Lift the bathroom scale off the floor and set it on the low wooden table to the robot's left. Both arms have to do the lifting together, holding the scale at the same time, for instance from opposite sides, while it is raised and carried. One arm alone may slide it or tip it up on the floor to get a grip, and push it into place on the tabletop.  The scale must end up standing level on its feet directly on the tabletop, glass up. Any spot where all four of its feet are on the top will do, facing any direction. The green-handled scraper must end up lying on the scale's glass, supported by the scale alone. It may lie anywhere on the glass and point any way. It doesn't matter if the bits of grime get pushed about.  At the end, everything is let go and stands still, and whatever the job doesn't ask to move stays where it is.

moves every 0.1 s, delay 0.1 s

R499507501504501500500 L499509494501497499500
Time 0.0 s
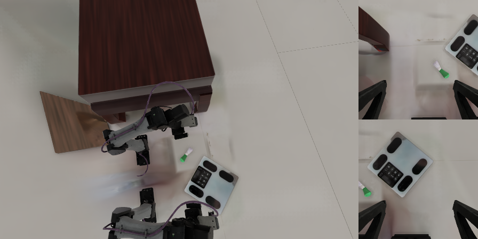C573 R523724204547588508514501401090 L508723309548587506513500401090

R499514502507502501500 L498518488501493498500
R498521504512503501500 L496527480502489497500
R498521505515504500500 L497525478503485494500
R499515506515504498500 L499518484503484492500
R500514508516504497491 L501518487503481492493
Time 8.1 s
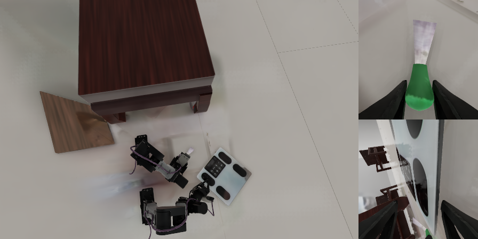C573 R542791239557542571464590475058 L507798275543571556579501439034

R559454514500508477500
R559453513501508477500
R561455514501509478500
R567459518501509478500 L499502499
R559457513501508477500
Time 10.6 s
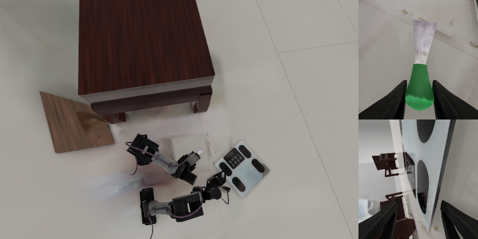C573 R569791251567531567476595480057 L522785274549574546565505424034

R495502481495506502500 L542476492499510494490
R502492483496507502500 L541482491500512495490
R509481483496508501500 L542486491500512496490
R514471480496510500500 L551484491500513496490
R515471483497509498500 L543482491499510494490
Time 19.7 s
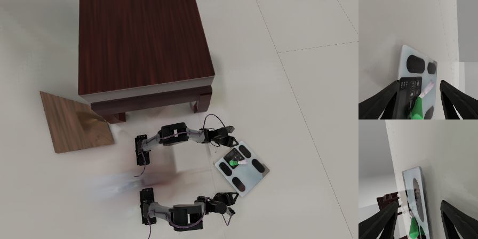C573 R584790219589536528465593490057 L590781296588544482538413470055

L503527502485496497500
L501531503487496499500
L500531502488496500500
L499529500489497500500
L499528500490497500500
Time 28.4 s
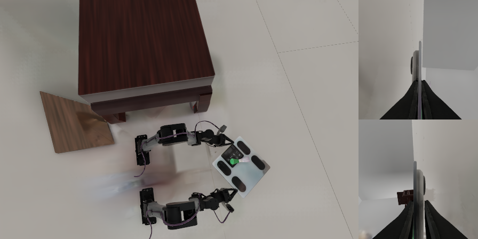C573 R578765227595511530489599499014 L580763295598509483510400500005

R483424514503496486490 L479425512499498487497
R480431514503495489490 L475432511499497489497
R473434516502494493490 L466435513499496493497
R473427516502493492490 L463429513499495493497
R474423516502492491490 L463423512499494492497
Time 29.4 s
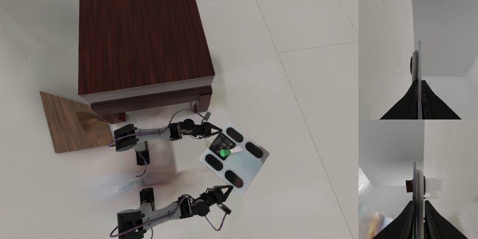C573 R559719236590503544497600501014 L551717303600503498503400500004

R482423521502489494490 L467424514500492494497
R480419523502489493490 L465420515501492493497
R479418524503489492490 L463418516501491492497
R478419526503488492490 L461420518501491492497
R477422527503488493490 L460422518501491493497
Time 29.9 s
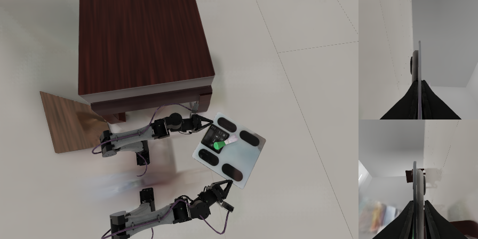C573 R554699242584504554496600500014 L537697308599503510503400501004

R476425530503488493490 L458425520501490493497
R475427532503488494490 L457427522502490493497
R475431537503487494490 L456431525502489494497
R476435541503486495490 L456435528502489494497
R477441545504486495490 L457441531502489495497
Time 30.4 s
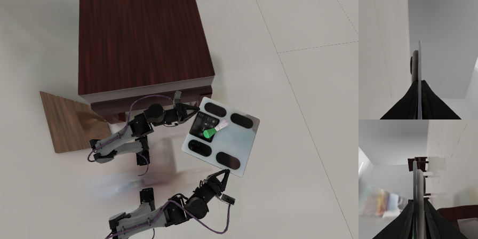C573 R544674255574502567498600500014 L517672318596501527501400501004

R476445547503486496490 L456445533502489495497
R477453545504488496490 L461453531502490496497
R479459540504490496490 L468459528502493495497
R482465536504492496490 L475465526502495496497
R482470537503492497490 L476470528502496496497
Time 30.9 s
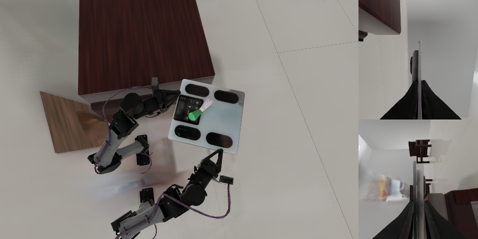C573 R536661271562501578498600500014 L499659328591501542500400501004

R481471539504492496490 L474471530502495496497
R481473536504493496490 L476472527503496495497
R480474537505493496490 L474474528503496495497
R479476539505492496490 L472476530504496495497
R478478541505492496490 L469476530504495495497
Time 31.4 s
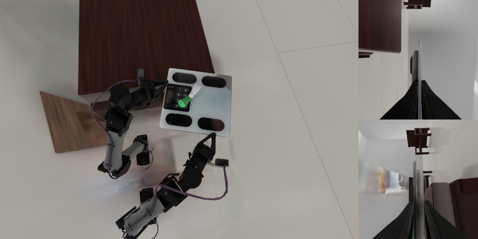C573 R528657287552503585497600498014 L485656340585501553500400502005

R477480542506491496490 L468478531504495496497
R476481542506492496490 L468479531505495496497
R475483543506491497490 L466480531505495496497
R482484532506493497490 L476481524504497496497
R481488533505493496490 L475485524503497497497
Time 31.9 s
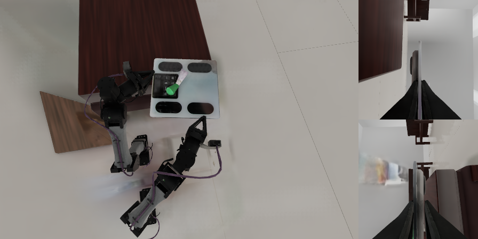C573 R520655303544502590499600499014 L472654350579500561498400502005

R479491536505492496490 L472488526502496497497
R474492545505490495490 L464490531502494497497
R480493538505492495490 L472491527501496497497
R480495539505492495490 L471495527500496496497
R478497540504492493490 L470498528499495496497
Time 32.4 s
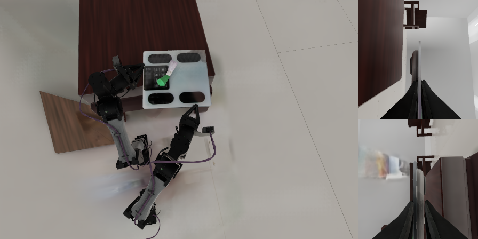C573 R514656313538500593499600500014 L463654358575498566497400500005

R475499544504491492490 L465500530497494495497
R479499540504492493490 L470499527497495496497
R481499536503492492490 L473500524497496496497
R483498532503493492490 L476500521496496495497
R484498530503494492490 L477501520496496495497
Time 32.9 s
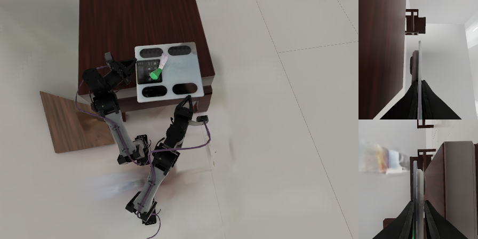C573 R508658324531499595499600501014 L454655365570497571497400499005

R485499529503494492490 L478502519496497495497
R486498527503495492490 L480502517496497495497
R487498525503495492490 L481501516496497495497
R488497523503495491490 L483501515496498495497
R488497522503496491490 L483500514496498495497
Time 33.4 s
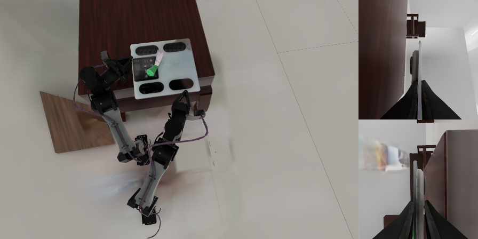C573 R505659329528499596499600501014 L450657368568497573497400499005

R488497522503496491490 L483501514496498495497
R488497522504496491490 L483501514496498495497
R490497520504496491490 L485500513496498494497
R491496518504496491490 L487499511496499494497
R492496516503496491490 L488499510496499495497
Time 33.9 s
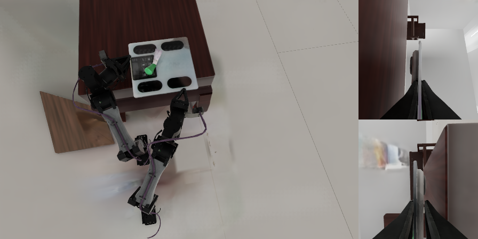C573 R504660331526499596499600502014 L448657370567497574497400499005

R492496516503497492490 L488499509495499495497
R493496516503497492490 L489500509495499495497
R493496515503497492490 L489500509495499495497
R495496512503497492490 L491499507496499495497
R498494506503498492490 L496497503496500495497
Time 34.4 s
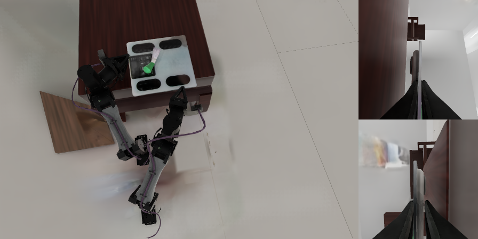C573 R502661335524498597499600502014 L445658372566497575496400500005

R500492502503499492490 L499496499497500496497
R502492500502500493490 L501496497497500496497
R502495500501500495490 L501499498497500497497
R502498500501500496490 L501500498497500497497
R502501501 L501501498498500498497
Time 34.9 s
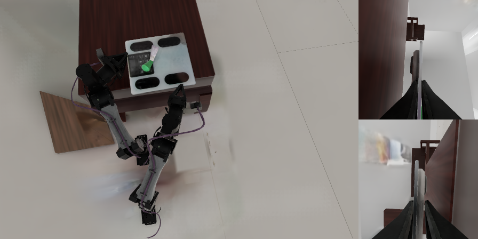C573 R501658335523495597504600504014 L445656372566496575494400500005

R502502501 L501502499
R502503501 L501502499
R502503501 L501502499
R502503501 L501502499
R500507513 L499507511499500500496
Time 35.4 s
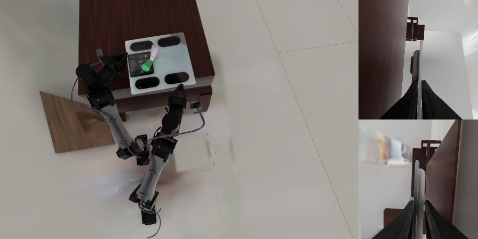C573 R501658335523494597505600505014 L445656372566496575493400501005

R498511526500500500490 L497513523499500501496
R496516538501500501490 L494516537498500503496
R494521546 L493518546498501505496
R496518535 L495514536499501505496
R498518528501502504490 L498513528499501507507
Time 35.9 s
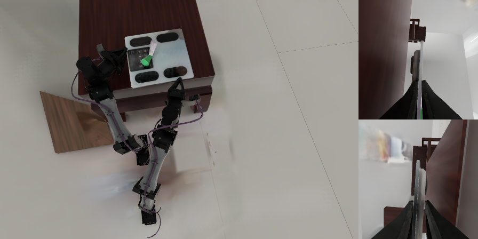C573 R499663348520493598505600506015 L442661384565499576494400504006

R501517521502503505490 L500511521499501509500
R502512516503504505490 L502506516501502509500
R502515514502503506490 L501509514501502514500
R502518512501503506490 L501514511501502516500
R503514508501503506490 L502512508502502516500
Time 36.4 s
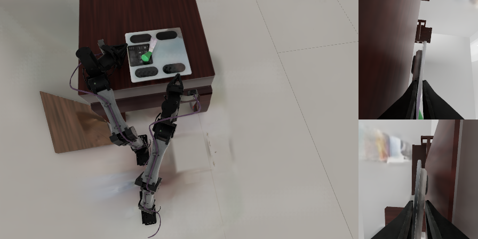C573 R498668353519493598501600507015 L441663390566508575498401512008

R504513505501504505490 L502515505501502516506
R504510501501504504490 L503513502501503516500
R505505499502505503490 L504508500503504516500
R505501495501505501514 L505506499505504514517
R505502495500505500500 L506508501504504512516
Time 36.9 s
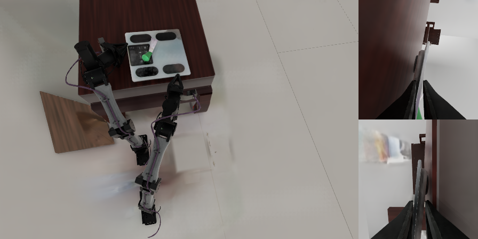C573 R498672356518493598498600507016 L441665391564517575504402519012

R505502495499505501509 L507507503507505511523
R507510495496506506500 L505506507510505512513
R509511494494506508505 L502509511510504512519
R510511493494507509506 L500509512510504513513
R510512493494507508512 L501506511511504513519
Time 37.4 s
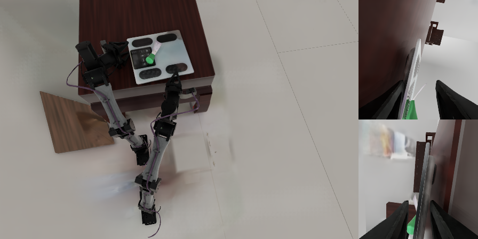C573 R496669356517487598507599512032 L443666389565520573500404527050

R510513494494506508508 L501505511512504513513
R510516496494505507505 L499508512512503514507
R510519499494504505500 L498512512512503514500
R509517500495503504500 L497512512512503514500
R509516502495503503500 L496512513512503514500
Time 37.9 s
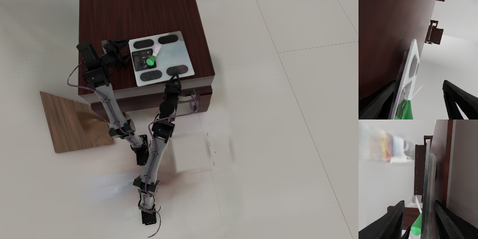C573 R496670353520489597503599510039 L444666389566519573500403525062

R508515503495502502500 L496512514511502514500
R508515503495502502500 L496512514510502514500
R508515503495502502500 L496512514510502514500
R508515503495502502500 L496512514510502514500
R508515503496502502500 L495512514510502514500
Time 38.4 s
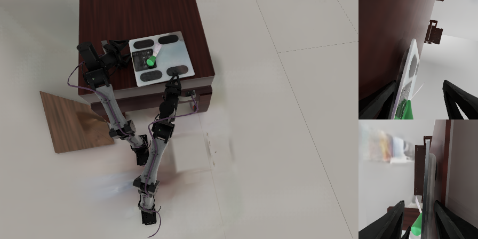C573 R496670353520489597502599510039 L444666389566518573500403524062

R508514503496502502500 L495512512509502513500
R507514503496502501500 L494512512508501512500
R507514503496502501500 L494511511508501511500
R507514503496502501500 L493511510506500510500
R506514503496501501500 L492511510505499510500
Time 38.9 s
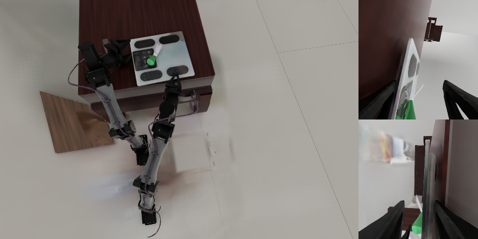C573 R496670353520489597502599510039 L445666390568517572504402520062

R506513503496501501500 L492511509504499509500
R505513503496501501500 L492510509503499508500
R503513503496501501500 L492509509502498506500
R502513504496501501500 L492509509501498505500
R502512504496501501500 L492508508500497503500
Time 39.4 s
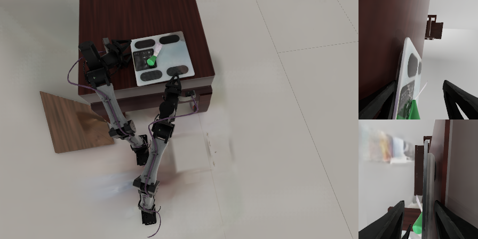C573 R496670353520489597502599511039 L446667390568518571510402515062

R503511503497501501500 L492507506499497502500
R503511503497501501500 L493507504498497501500
R503511503497501501500 L495507503498498500500
R502511503497501501500 L496507503498498500500
R503511498497501501500 L491506502498496500500
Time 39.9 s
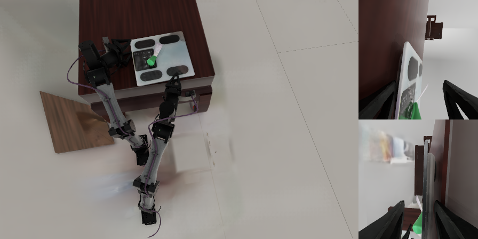C573 R496670353520489597502599511039 L445667391568518571512402513062

R504511493496501501500 L486506501498494500500
R505510485496500501500 L478506497497490500500
R506509480496500501500 L470506493497487500500
R509505476497500500500 L466503488498484499500
R509496475 L467500485499483499500
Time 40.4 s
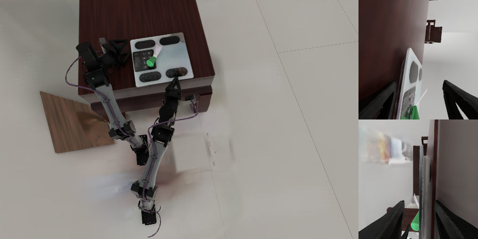C573 R498677348522498597498600502039 L439667390562517577511401513062

R503471471506499497500 L474491481502484497500
R497442464513498495500 L479485480504486495500
R493428466517498493500 L488485483504490496500
R492429474518498493500 L494487487503494497500
R493440479516498493500 L498484488503496497500
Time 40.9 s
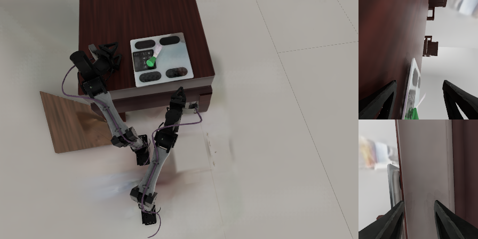C573 R501682342523508597495600493039 L431666387550515585506401513062

R495447481514498494500 L499480483505496497500
R496445479514498494500 L499477480507495497500
R496442477515498494500 L500474477508495497500
R494438476517498493500 L502473477509496498500
R493437477517498493500 L504472478509497498500
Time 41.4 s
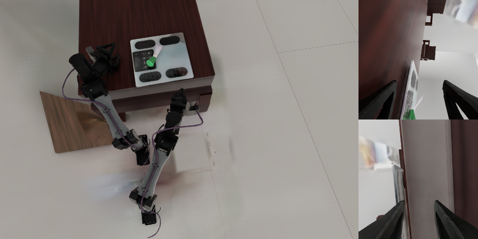C573 R502681340523509597494600492039 L428665386545512589501401513062

R493438478517498493500 L506470478510498499500
R494442479516498493500 L506469477510498500500
R494444480516498493500 L507468476511498501500
R494445481516498493500 L508468477511499502500
R493445482516498493500 L510469478511500502500
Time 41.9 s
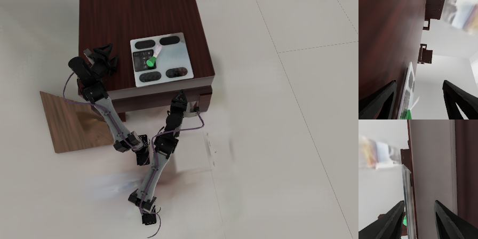C573 R502678337523508597495600494039 L426664384541510591497401512062

R493447484515499494500 L511470480510501503500
R493449485515499494500 L511472481509501503500
R493449486515499494500 L511473482509501503500
R493448486516499493500 L511472481509501503500
R493449487515499493500 L510474483509501503500
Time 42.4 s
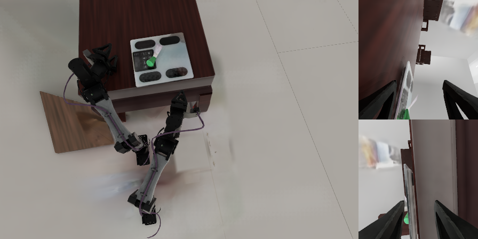C573 R502677336522507597495600494039 L427662382540507591497400509062

R495455490514499494500 L508481487507501503500
R497466494511499495500 L505490494504502502500
R499481498507499497500 L501498500
R501493501504500499500 L499502503
R501500502 L499503503
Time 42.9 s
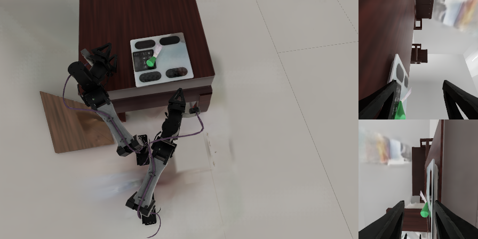C573 R500664332521493597501600507039 L429656378541501591500400502062

R501503503 L498503504
R501505503 L498504504
R501507503 L498503503
R501508503 L500502501
R501508503
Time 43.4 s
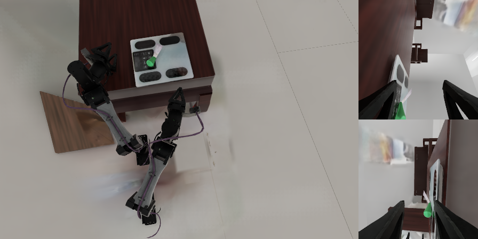C573 R500663332521491597501600509039 L429657379541502591500400502062

R501508503
R501507503
R500505502
R500504502
R501504502
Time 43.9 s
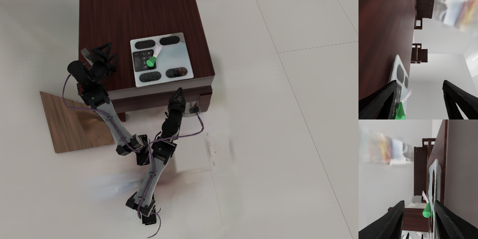C573 R500664333521492597501600508039 L429657379541502591500400502062

R501503501
R501502501
R500503501
R500503501
R500502501
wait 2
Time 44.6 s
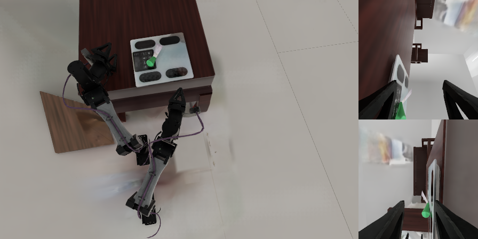C573 R500665333521492597501600508039 L429657379541502591499400503062

hold
hold
hold
hold
hold
